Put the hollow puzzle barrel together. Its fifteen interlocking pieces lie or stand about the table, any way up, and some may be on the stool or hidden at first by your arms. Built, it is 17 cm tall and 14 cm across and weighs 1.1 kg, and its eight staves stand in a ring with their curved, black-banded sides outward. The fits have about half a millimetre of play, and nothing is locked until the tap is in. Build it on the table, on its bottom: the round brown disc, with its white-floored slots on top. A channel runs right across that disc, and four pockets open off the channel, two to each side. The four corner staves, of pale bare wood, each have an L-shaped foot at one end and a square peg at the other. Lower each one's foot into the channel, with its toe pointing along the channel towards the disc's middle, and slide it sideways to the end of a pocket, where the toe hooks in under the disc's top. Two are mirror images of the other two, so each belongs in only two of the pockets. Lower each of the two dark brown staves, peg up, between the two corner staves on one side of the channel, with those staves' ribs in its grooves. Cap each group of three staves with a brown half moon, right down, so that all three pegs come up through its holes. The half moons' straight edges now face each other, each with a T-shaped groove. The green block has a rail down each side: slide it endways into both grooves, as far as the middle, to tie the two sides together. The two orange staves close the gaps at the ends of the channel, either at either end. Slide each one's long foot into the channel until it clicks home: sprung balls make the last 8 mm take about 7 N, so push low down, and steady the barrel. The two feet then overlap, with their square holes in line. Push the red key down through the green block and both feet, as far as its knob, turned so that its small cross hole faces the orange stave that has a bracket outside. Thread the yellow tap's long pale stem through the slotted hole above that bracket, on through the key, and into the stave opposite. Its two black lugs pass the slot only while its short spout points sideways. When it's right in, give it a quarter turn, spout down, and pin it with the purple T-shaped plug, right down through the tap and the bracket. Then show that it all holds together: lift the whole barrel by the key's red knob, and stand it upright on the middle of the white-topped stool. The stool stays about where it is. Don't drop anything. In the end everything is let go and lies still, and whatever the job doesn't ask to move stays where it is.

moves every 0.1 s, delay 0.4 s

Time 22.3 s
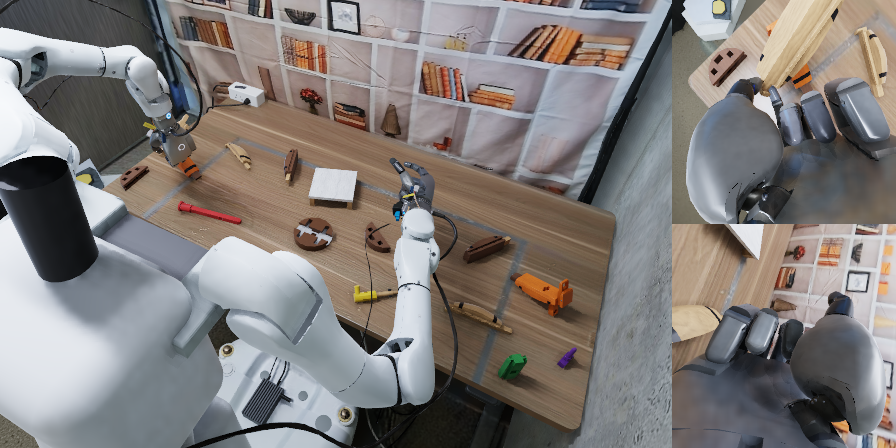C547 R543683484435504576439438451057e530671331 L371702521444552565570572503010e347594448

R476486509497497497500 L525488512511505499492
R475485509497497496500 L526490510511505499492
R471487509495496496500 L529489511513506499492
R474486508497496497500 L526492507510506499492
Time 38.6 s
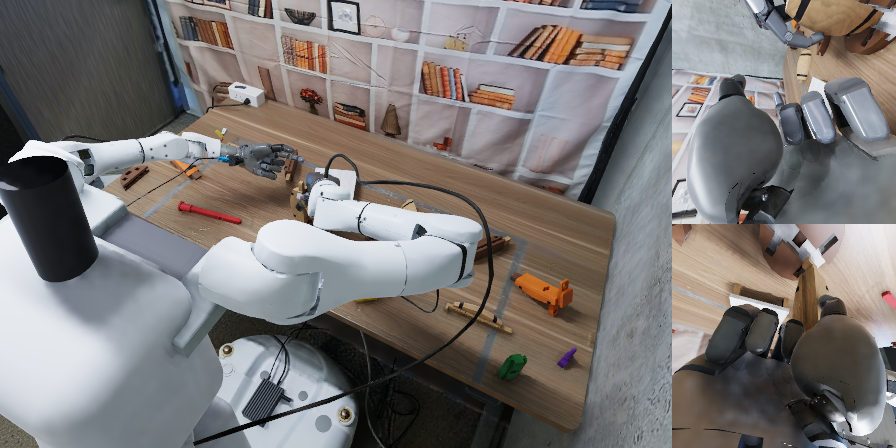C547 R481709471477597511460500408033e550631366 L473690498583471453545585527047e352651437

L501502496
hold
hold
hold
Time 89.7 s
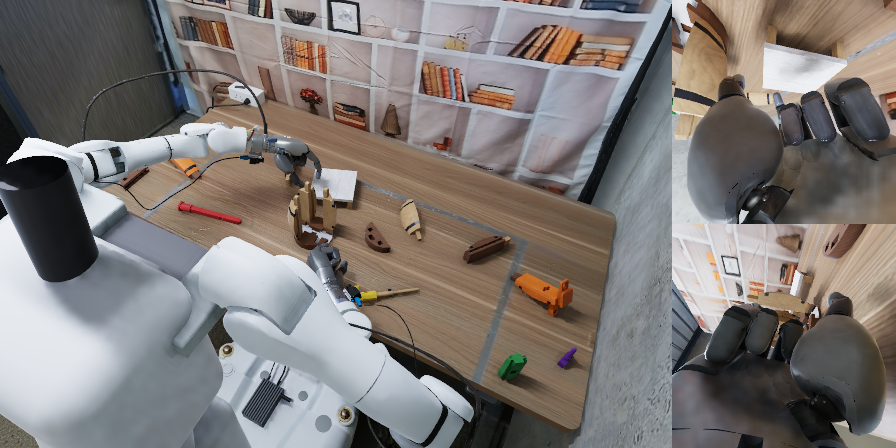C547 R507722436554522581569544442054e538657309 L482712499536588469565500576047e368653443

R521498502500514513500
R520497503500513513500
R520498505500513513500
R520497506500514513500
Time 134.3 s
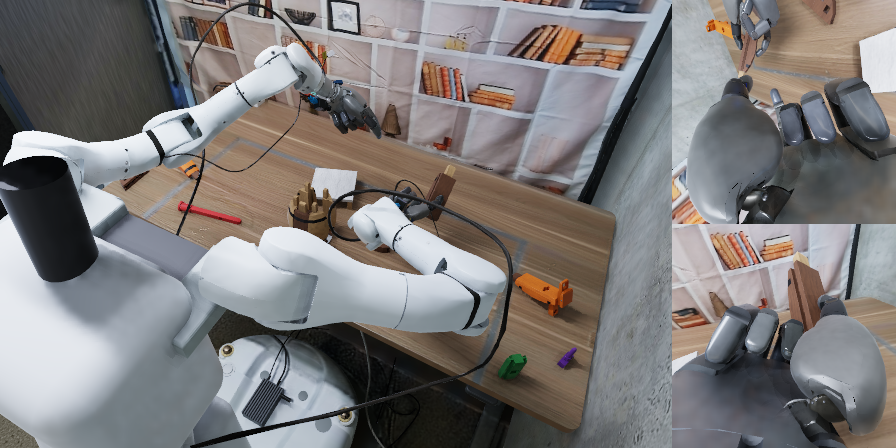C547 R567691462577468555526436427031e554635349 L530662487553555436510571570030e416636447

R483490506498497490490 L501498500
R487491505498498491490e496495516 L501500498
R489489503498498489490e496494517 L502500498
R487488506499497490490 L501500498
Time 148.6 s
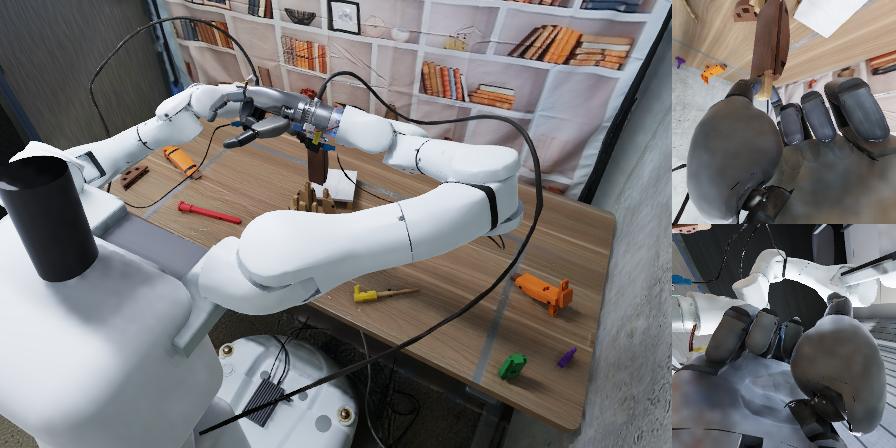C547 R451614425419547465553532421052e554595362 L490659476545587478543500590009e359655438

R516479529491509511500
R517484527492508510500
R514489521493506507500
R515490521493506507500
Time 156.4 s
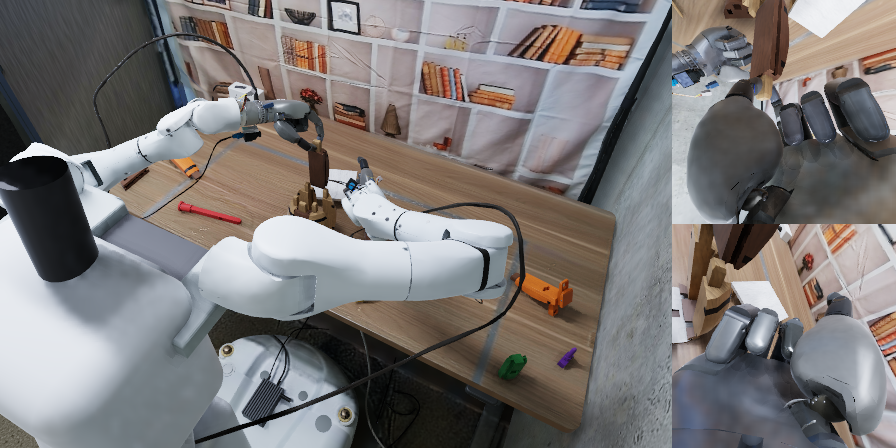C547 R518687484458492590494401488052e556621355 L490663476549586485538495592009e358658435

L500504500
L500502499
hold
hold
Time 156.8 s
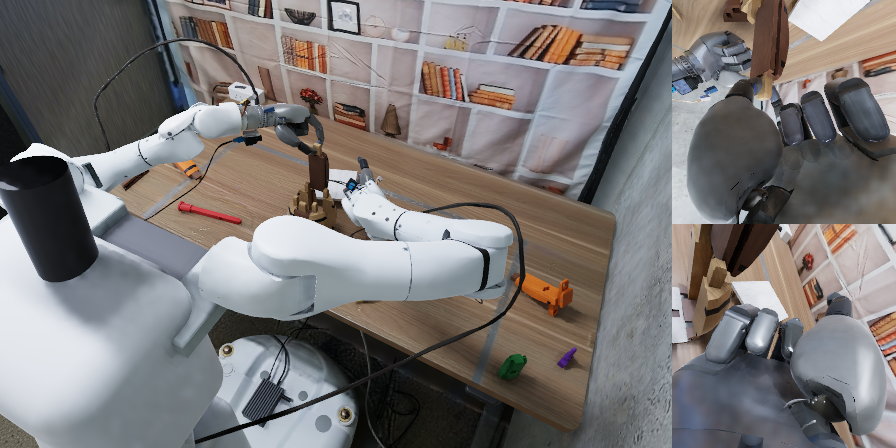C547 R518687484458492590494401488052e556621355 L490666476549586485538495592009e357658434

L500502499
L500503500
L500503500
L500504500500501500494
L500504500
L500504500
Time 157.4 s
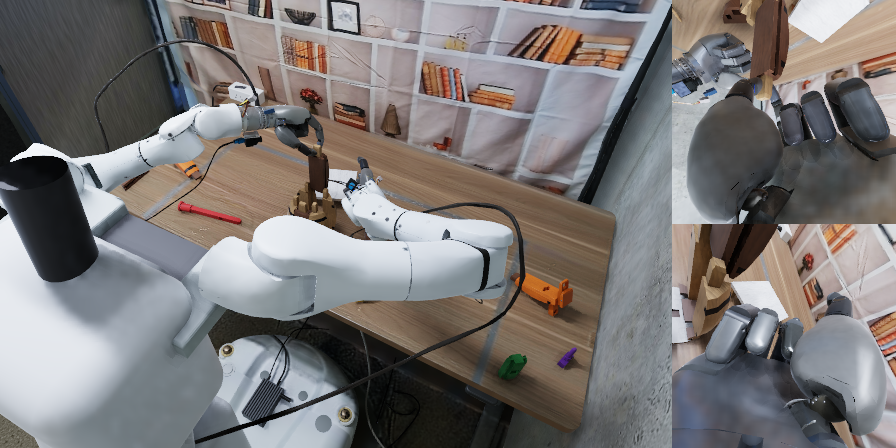C547 R518687484458492590494401488052e556621355 L490667476549586485538495592009e357659434

L500504501
L500505500
L499507500
L499507500
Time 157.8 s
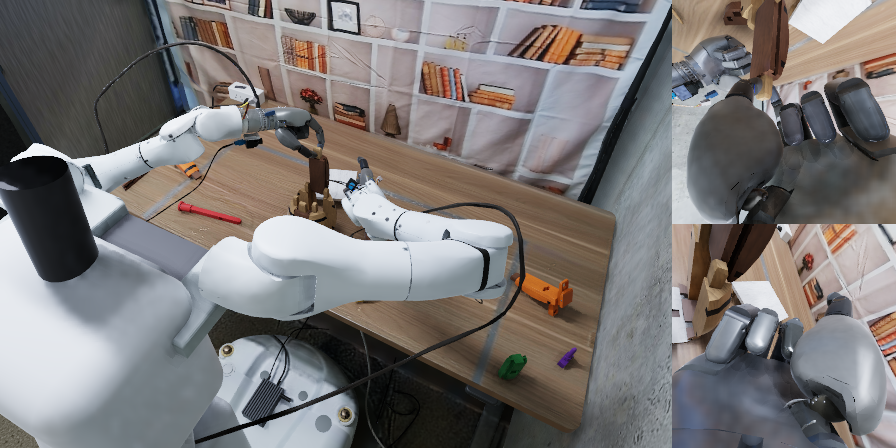C547 R518687484458492590494401488052e556621355 L490668476548586484539495592009e357659433

L499505500
L500503500
hold
hold
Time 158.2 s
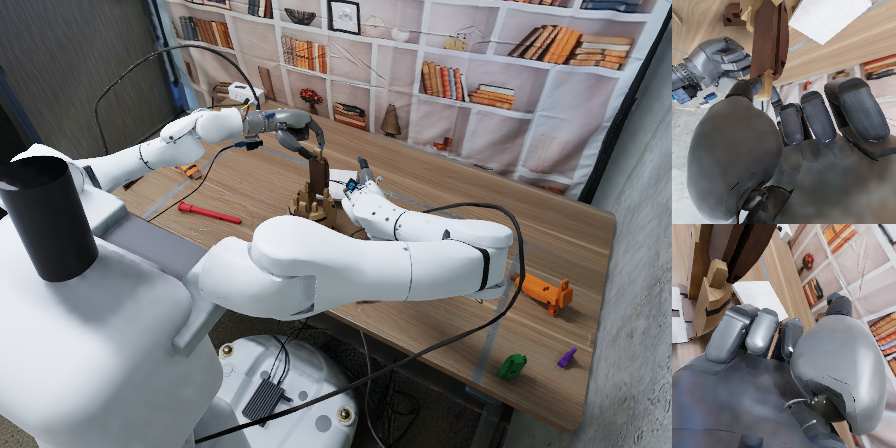C547 R518687484458492590494401488052e556621355 L490670476549586484539495592009e357659433

hold
hold
L500507500
L500515501
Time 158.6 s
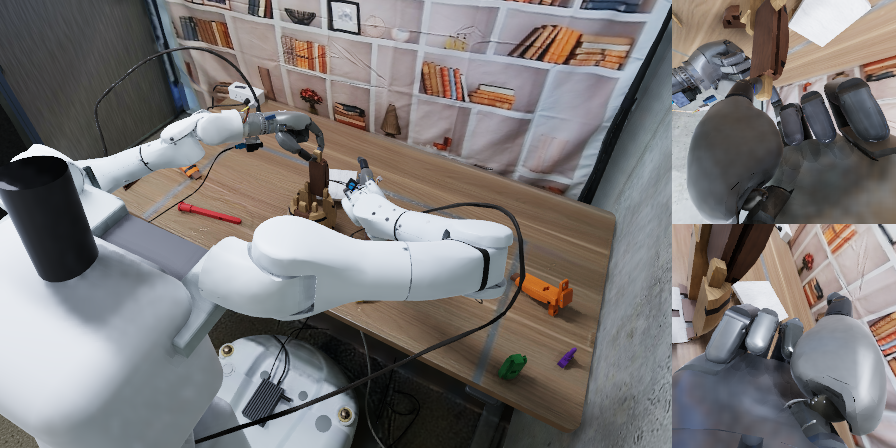C547 R518687484458492590494401488052e556621355 L490671476548586484539495592009e356660432

L500524500
L499527500
L499528500500500500494
L499528499
L499529500500499500494
L499528499
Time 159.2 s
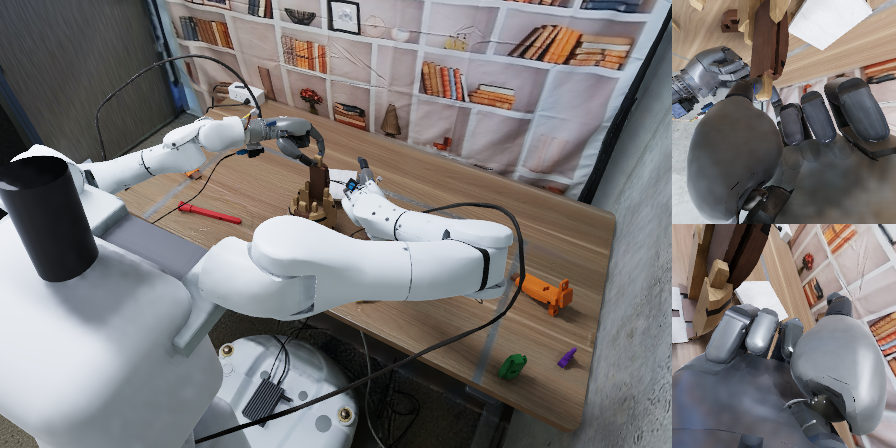C547 R518687484458492590494401488052e556621355 L491677477549586485539494592009e356661431

L499518499
L499515499500500501494
L501513499
L500515499
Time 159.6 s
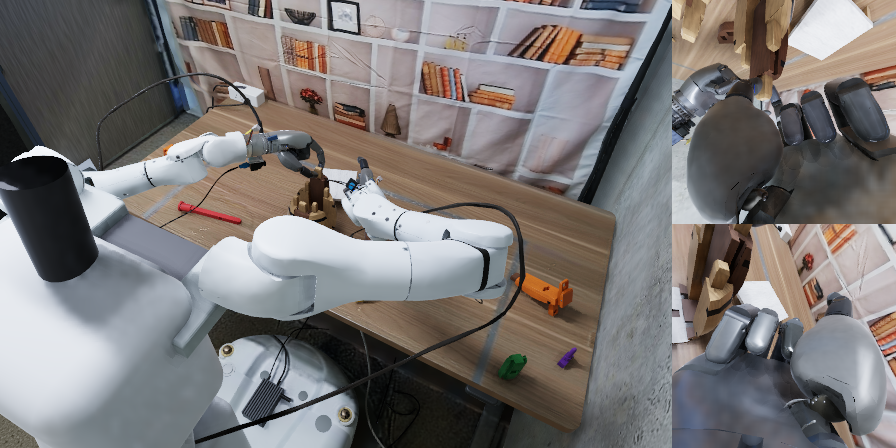C547 R518687484458492590494401488052e556621355 L490687477550586486539493592009e355663428

L500512499
L500508499
L500507500500500499494
L500507500
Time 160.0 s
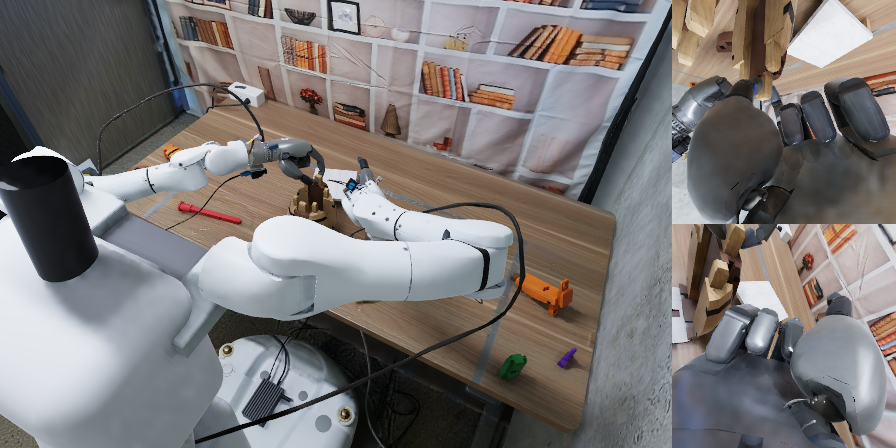C547 R518687484458492590494401488052e556621355 L490692477549586486539493592009e354664426

L500508500
L500507499
L500506499
L501503499
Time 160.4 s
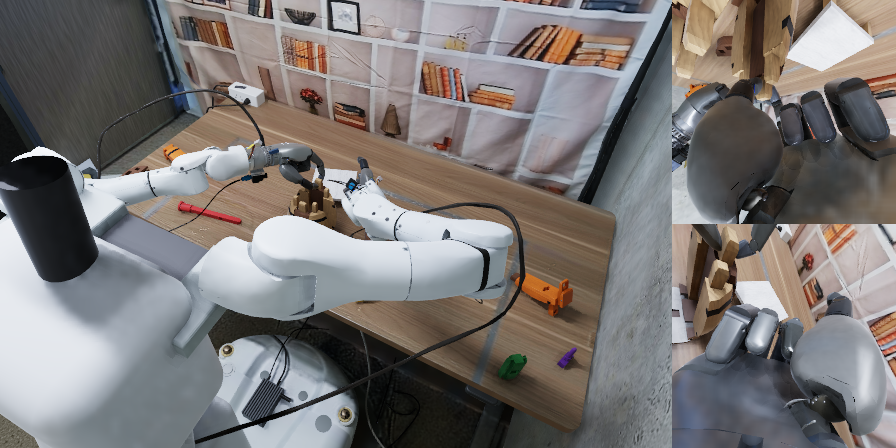C547 R518687484458492590494401488052e556621355 L490696477550586487539492592009e354665425

hold
hold
hold
hold
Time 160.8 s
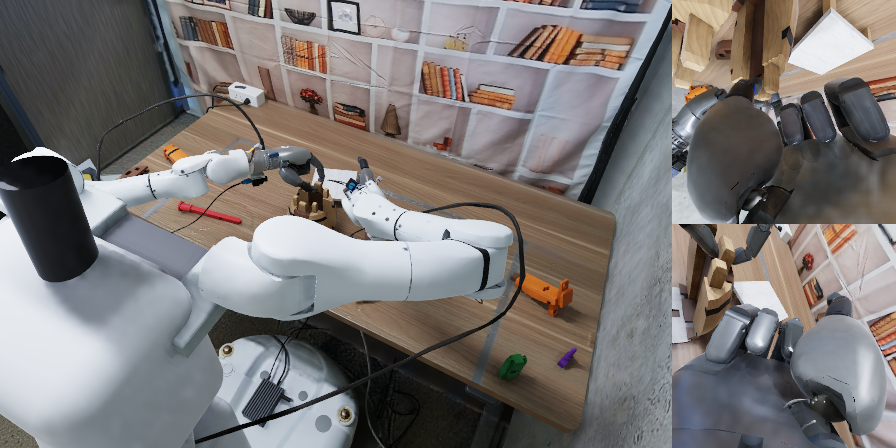C547 R518687484458492590494401488052e556621355 L490698477550586487539492592009e354666424

L500501500501500500519
L500501500501500500519
L500500500500500500512
hold
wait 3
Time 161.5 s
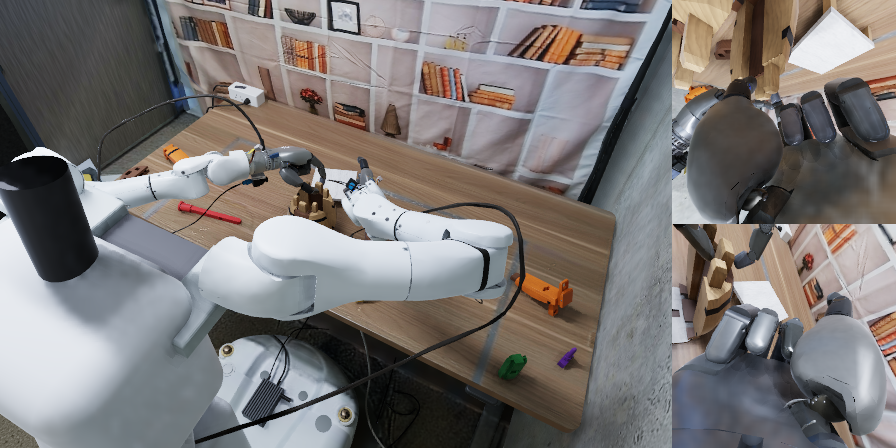C547 R518687484458492590494401488052e556621355 L490698477550586487539491592022e354666424

R506501502501497497512 L498490500
R512502504501493495512 L496481500
R519504504501491492506 L496476501
R522503505501490489500 L496477501
R518506501501488488500 L497485501
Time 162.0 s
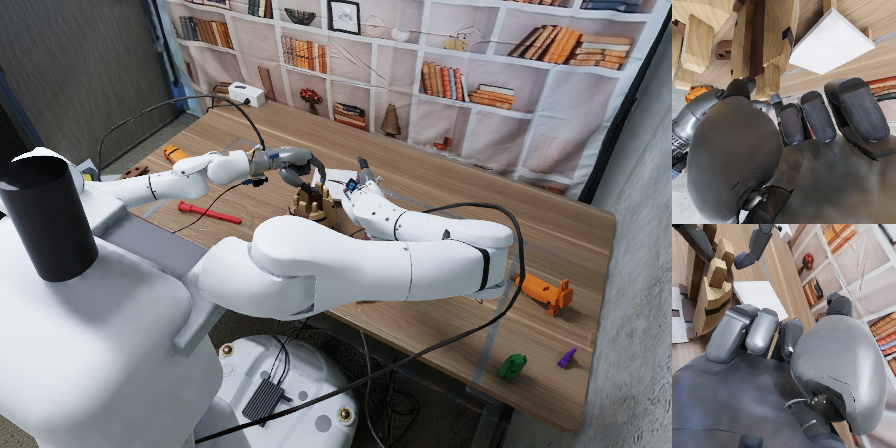C547 R518687484457492590494401488055e556621355 L490698476550586487539492592022e354665424

R514508499501488487500 L499493502
R511512495500489486500 L499499502
R507513492500489486500
R503514490500489486500
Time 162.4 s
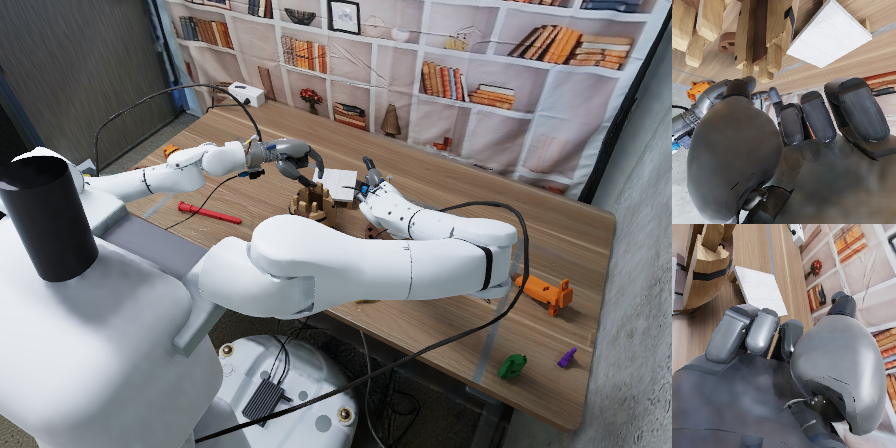C547 R523689486443497582484402485063e557619354 L489690476550586486539492592022e353664425

R503516489499490485500
R502517487499490485500
R501517487500491485500
R503518486499492484500
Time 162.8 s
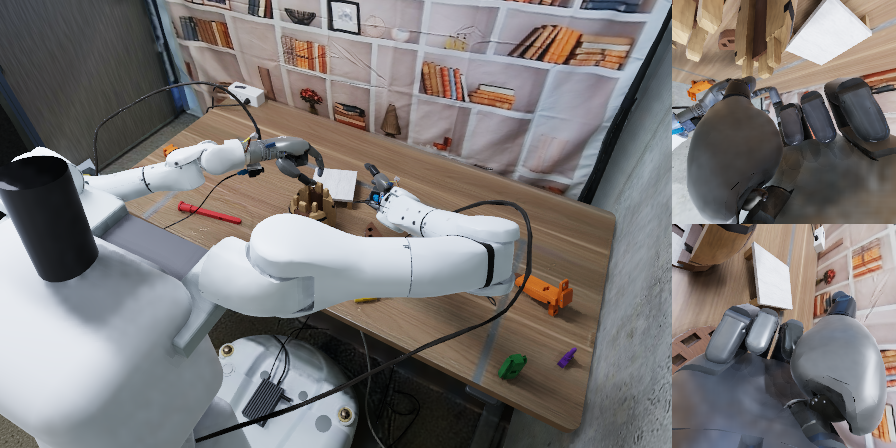C547 R526694483431509572468407480063e557617353 L489689476550586487539492592022e353664426

R504519486499492484500
R505517486499492484500e501503495
R507518486499493484500e501504494
R510517486499494484500
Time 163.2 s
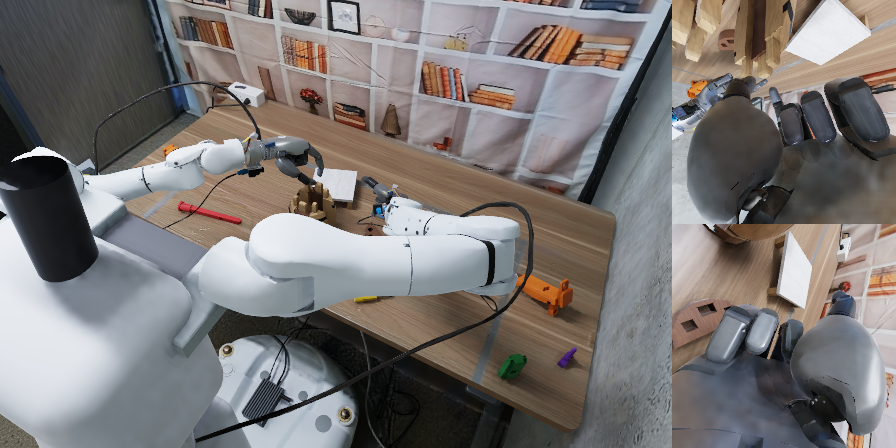C547 R526703478425528560449418475063e557617353 L489689476550586487539492592022e353664426

R510517486499494484500
R512516486499495483500
R513514487500495483500
R511513487500495483500
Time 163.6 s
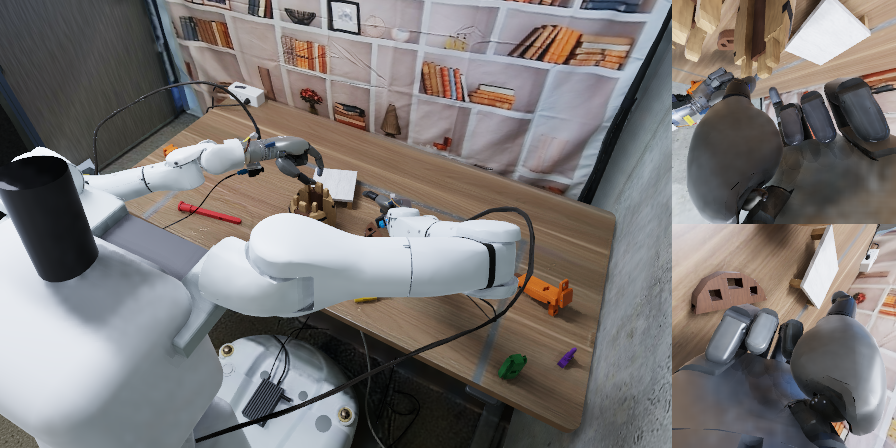C547 R529709472428546552434432469063e557617352 L489689476550586487539492592022e353664426

R510512486499496483500
R507509486499496483500
R505507486500496483500
R502505485501497482500
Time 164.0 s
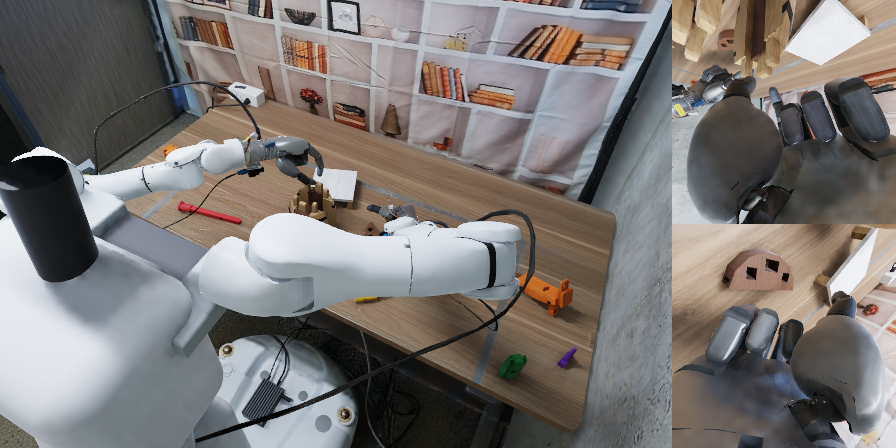C547 R535716467438563547421450464063e558617351 L489689476550586487539492592022e353664426

R499504484500498482500
R493502484500498485500
R492499487500498488500e500506494
R492499489500498491500e500508492
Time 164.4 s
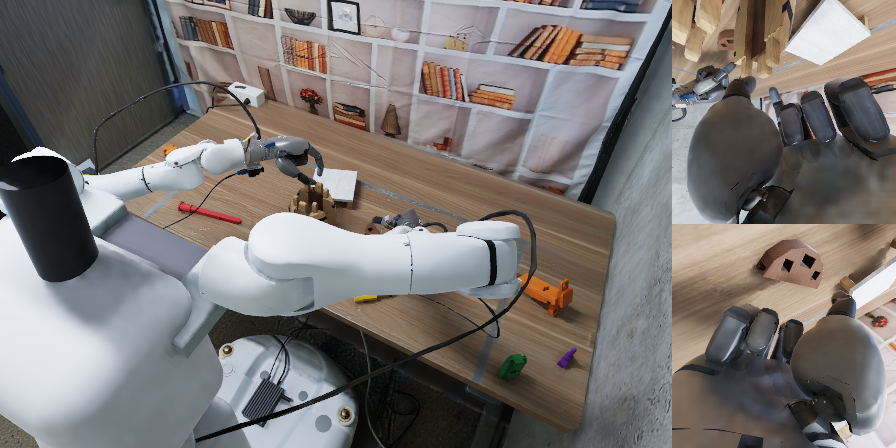C547 R538719462453576545413469461063e558617351 L489689476550586487539492592022e353664426

R495499493500499495500
R494499495500500496500
R495498495501500495500
R492499494500499496500e500509494
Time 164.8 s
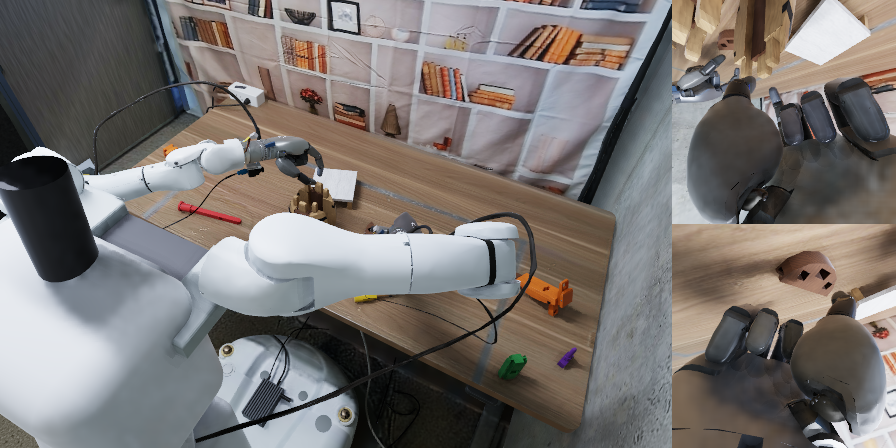C547 R537719456470584545410490458063e557618351 L489689476550586487539492592022e353663426

R493500493500499496500e500511491
R494499494500500496500
R495499496
R497499499
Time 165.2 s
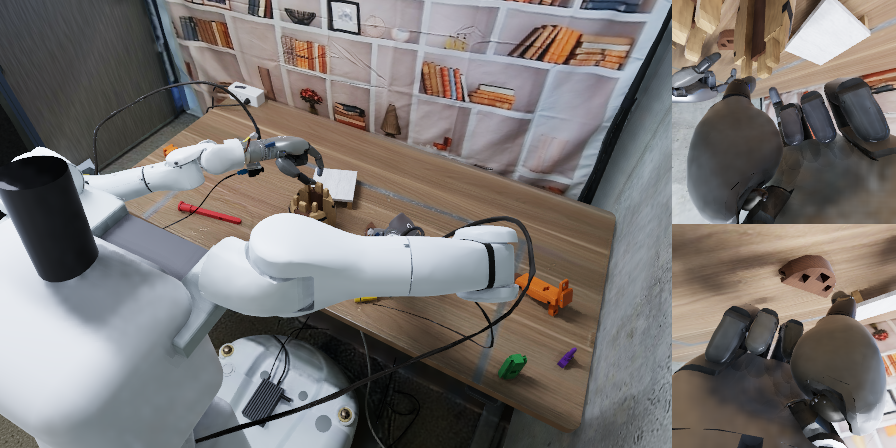C547 R535719454476586545409496458063e557619350 L489689476550586487539492592022e353663426

hold
hold
hold
R498509505
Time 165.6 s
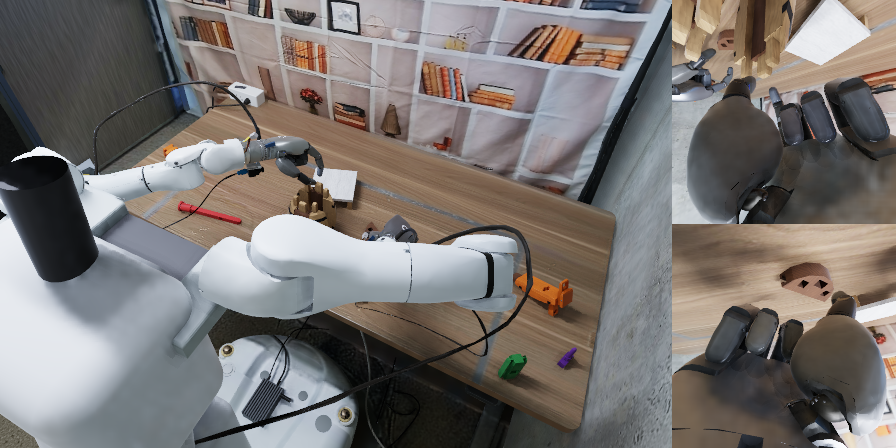C547 R534719453479587545409500458063e557622349 L489689476550586487539492592022e353663426

R496518509
R496515506
R497514504500499500500e496518497
R497513506e496520496
R498515504
R498513504
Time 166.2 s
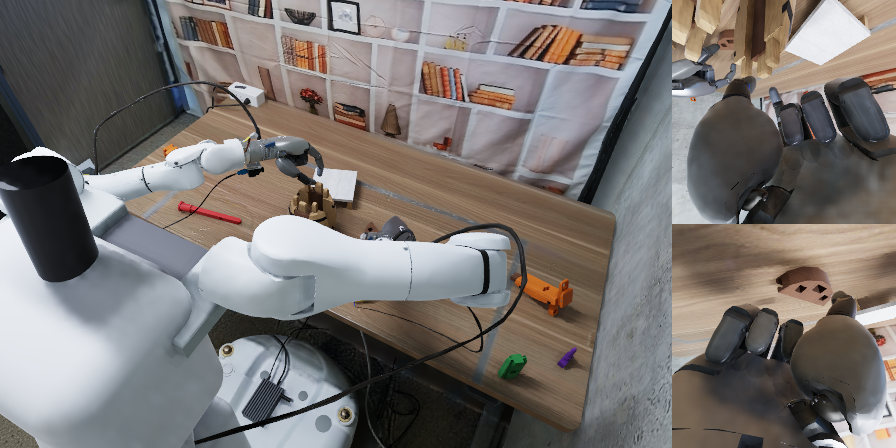C547 R532723455479587544410500457063e556625352 L489689476550586487539492592022e353663426

R498509505
R498508504e497514496
R498507503e497515493
R499508502
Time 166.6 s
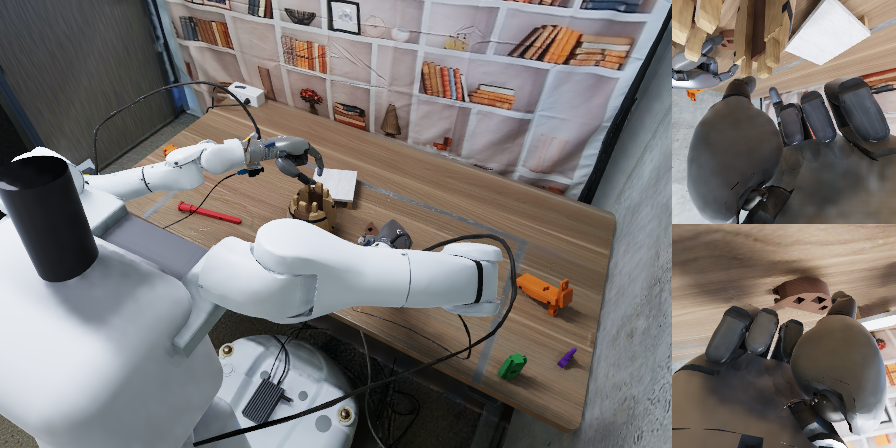C547 R532727457479587545410500457063e555630352 L489689476550586487539492592022e353663426

R499508502
R498506503
R499504502500500500460e498508496
R500501501500500500460e499507494
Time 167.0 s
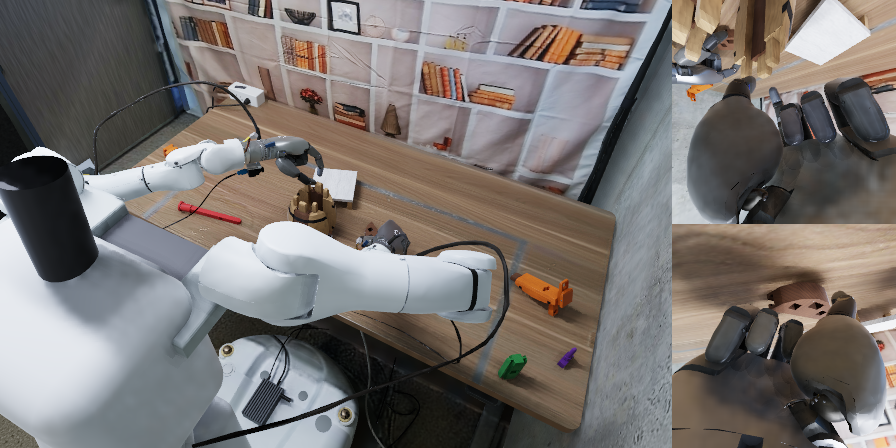C547 R531730458479587545410500457063e553635352 L489689476550586487539492592022e353663426

R501501499500500500463
R500501499500500500464
R500501499500500500464
R500501499500500501464
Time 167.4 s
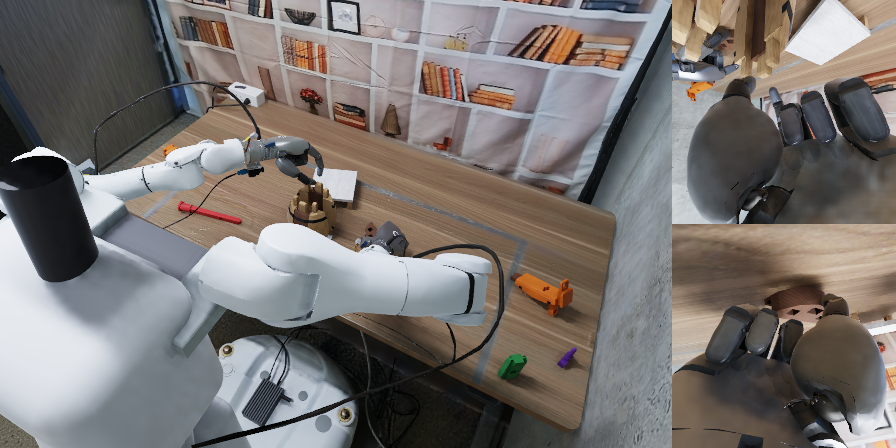C547 R530732460479587545410500457040e552637352 L489689476550586487539492592022e353663426

hold
hold
hold
hold
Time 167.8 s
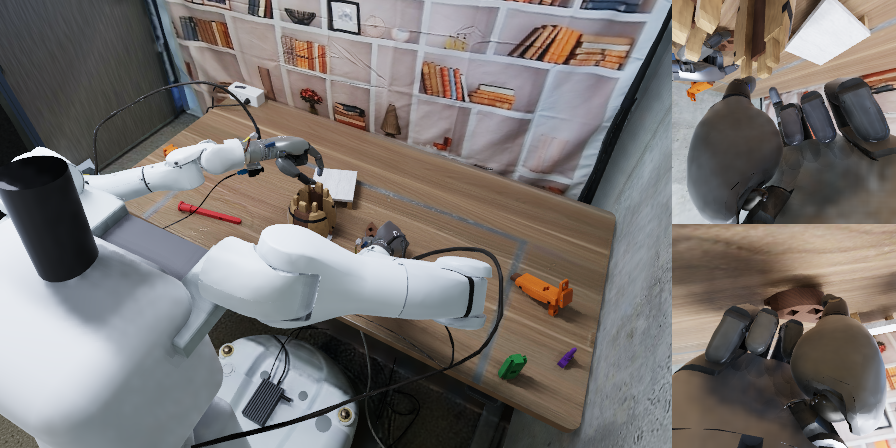C547 R531732460479587545410500457040e552637351 L489689476550586487539492592022e353663426

R500487499 L496492501500501501500
R500474499 L492483503499501502500
R498462503501498500490 L494479506499502503500
R494457505502496501490e508485482 L496481506498502504500
R495461505502496502490e506488480 L498484506498502503500
R493463503502495503490 L499485506498503504500
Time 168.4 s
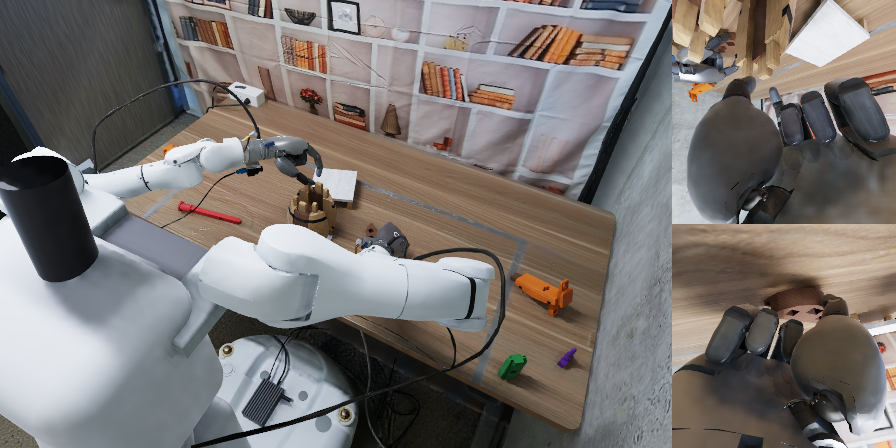C547 R530730458478587544410499457039e553636349 L488688476548586485539493592022e352662427

R490463502502493503490 L499488506498504505500
R490459504502492502490 L499488507498504505500
R495472504502495501490 L500492505499502503500
R493472503502495502490 L500495505499502504525
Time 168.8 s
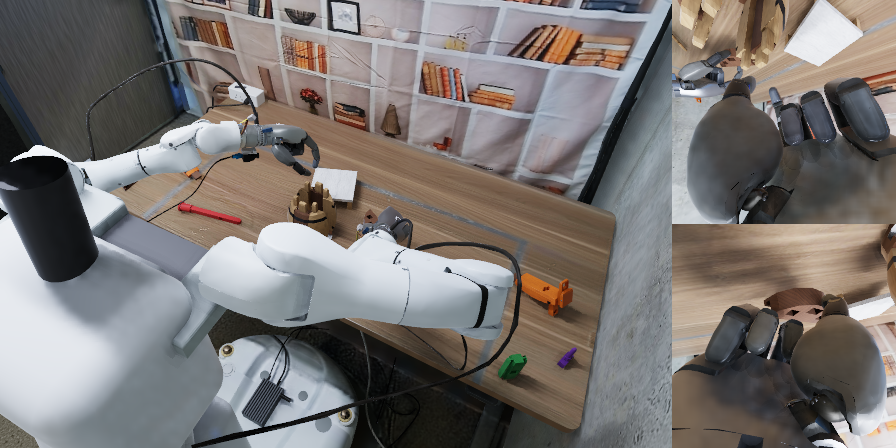C547 R528715458472586543413496451039e556629342 L485682478542589479543501590022e353658431

R488469501502492503490 L499499503497503506525
R486460504503491503490 L500496506496504506512
R493473503502495501490 L502495503498503503500
R491474503503494501490 L502497504498503503500
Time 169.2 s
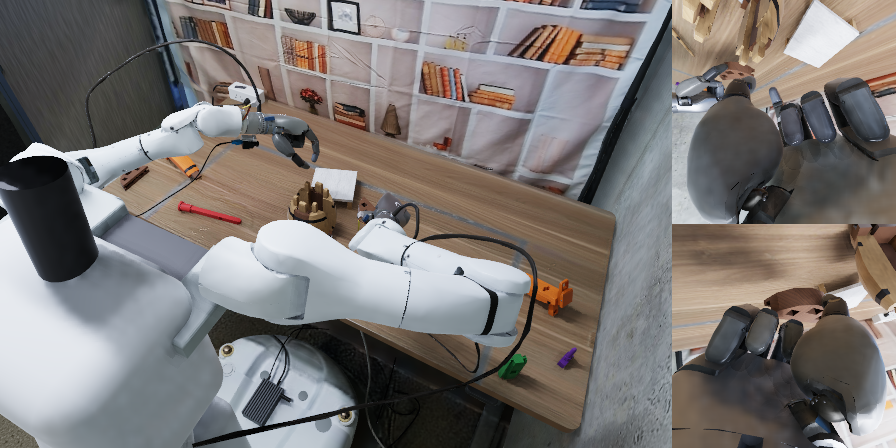C547 R524705458466585540418493444039e558623337 L484680480535590475546507588035e355655436

R484470502503490502490 L501501502496504505500
R481464503503489503490 L501500506496504506500
R479465503503488502490 L501500506497504506500
R477466503504488500490 L501502505497504506500
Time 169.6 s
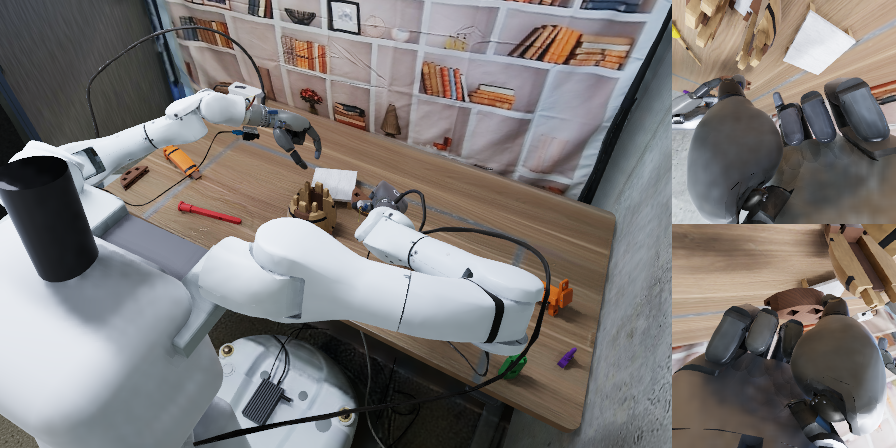C547 R520695458460583538423492436039e558619332 L484679481528591470549514586047e358652440

R476468503504488500490 L501504504496504506500
R473471502503489499490 L501506504496504506500
R472473502503490497490 L501507505497504506500
R469474502503490497490 L501508504497504505500
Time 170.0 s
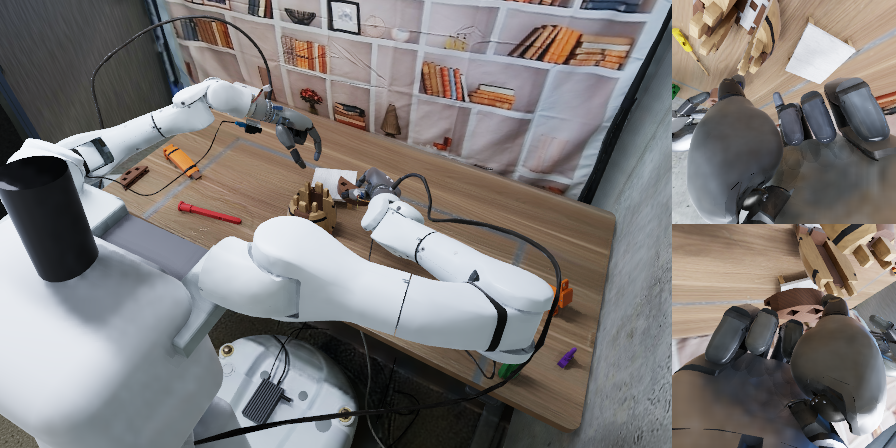C547 R510682458450581532437491423039e558615328 L483681483517591463552524582047e363649444

R466486502502493495490 L502509504497504505500
R465499502501495493490 L501512503497503505500
R464504500500495494490 L501512502497503504500
R473511500500497496490 L502507501498502502500
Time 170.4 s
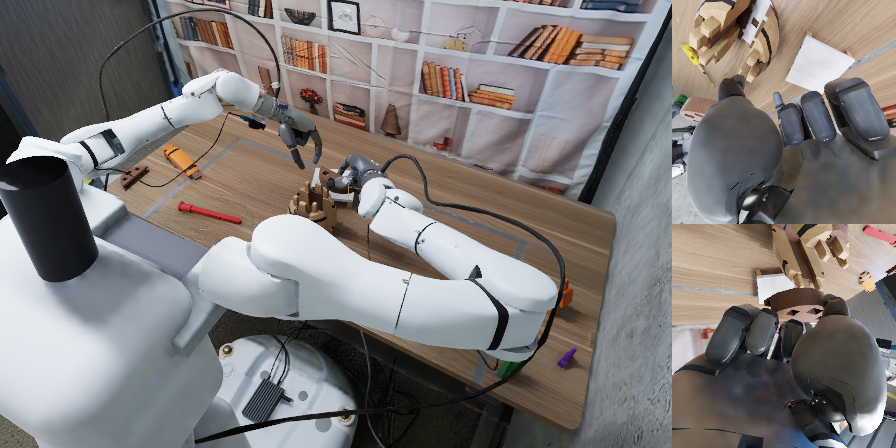C547 R501674457448581527447494415039e559613329 L482684485508590458553532578047e368646447

R483515500500499497490 L502502500
R488517499 L502499498
R490513499499500498490 L502500497
R493509500 L502500498
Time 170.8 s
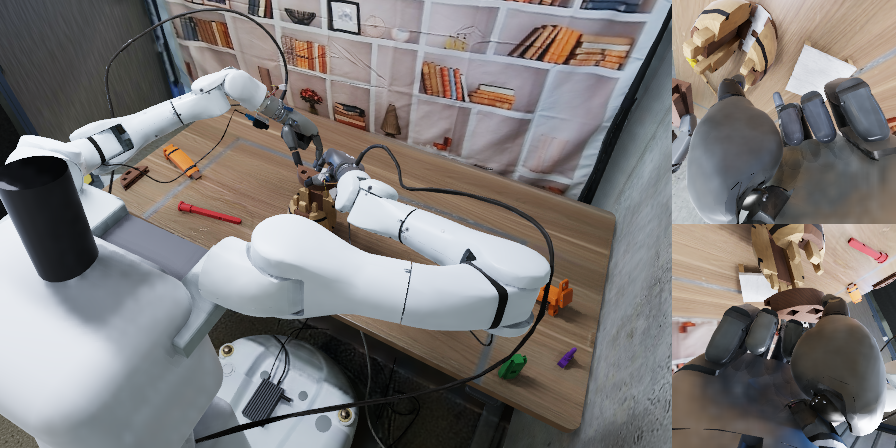C547 R487675458453585524453499412039e559614338 L481688487500588453554539575047e372645449

R496507500 L502500498
R497507500 L501500498
R499508501
R498507501
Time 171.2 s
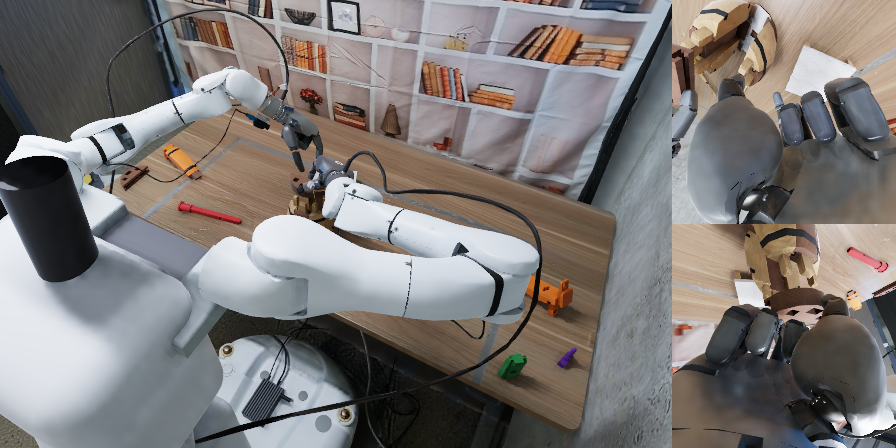C547 R484680457455586523453499412039e559616343 L482688487500588453554539575047e373645450

R498506501
R498506501
R499503501
hold
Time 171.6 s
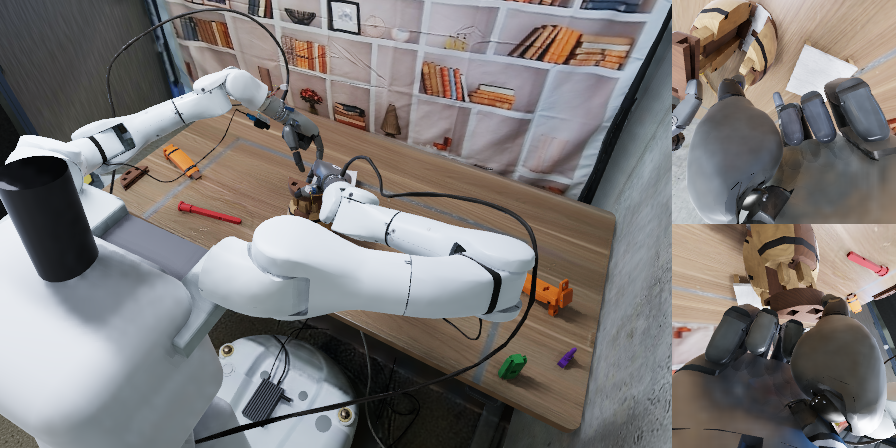C547 R483684457455587523453499412039e559618344 L482688487500588453554539574047e373645450

R499498502
R499498502
R500498502
hold
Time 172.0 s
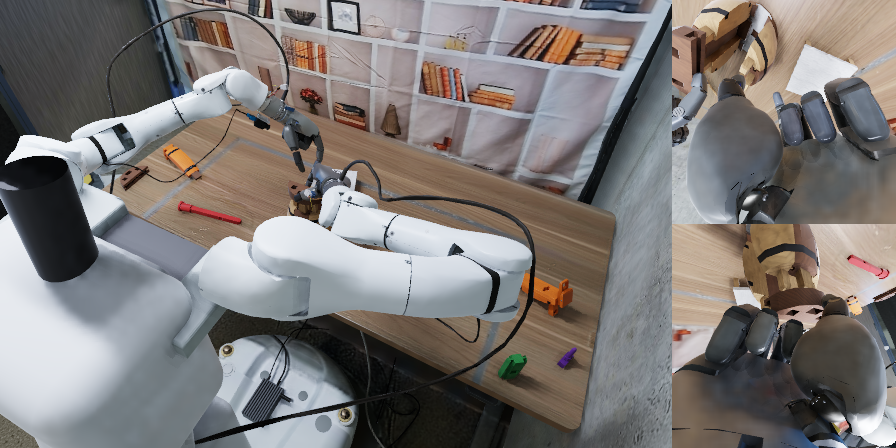C547 R482686457455587523453499412039e558619345 L482688487500588453554539574047e373645450

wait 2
R501501500
R501503500
R502505500
R502507500
R501506499
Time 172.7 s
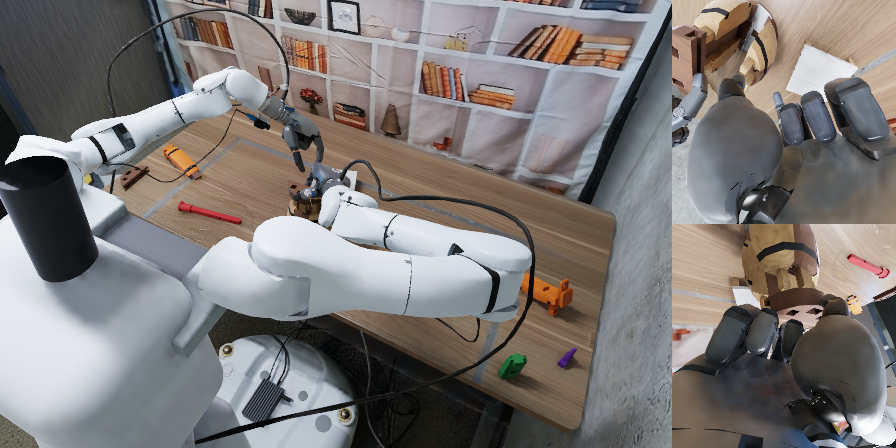C547 R482686457455586523453499412039e558619345 L482688487500588453554539574047e373645450

R500504499
R499503499
R500503500
R500504499
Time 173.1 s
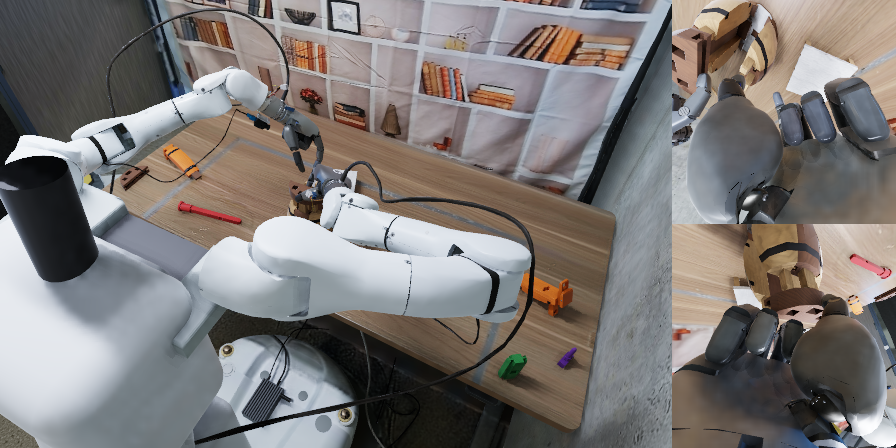C547 R483687458455586523453500412039e558619345 L482688487500588453554539574047e373645450

R500504499
R499505499
R499506500
R499506499
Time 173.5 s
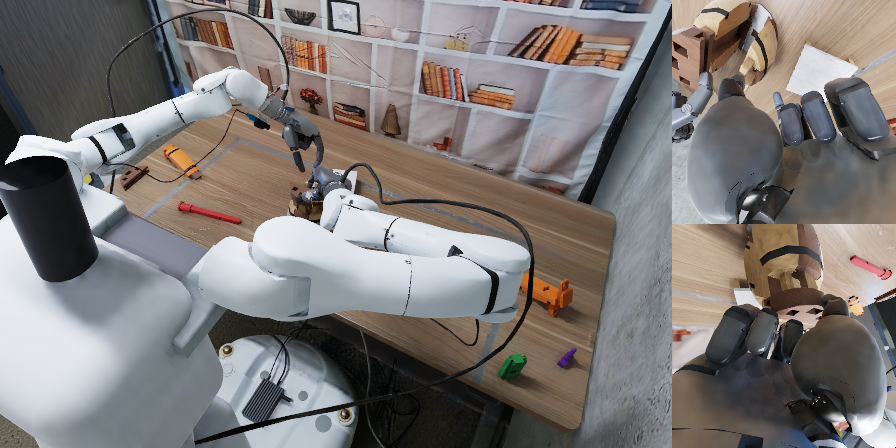C547 R483688457455586523453500412039e558620345 L482688487500588453554539574047e373645450

R500505499
R500503499
hold
hold
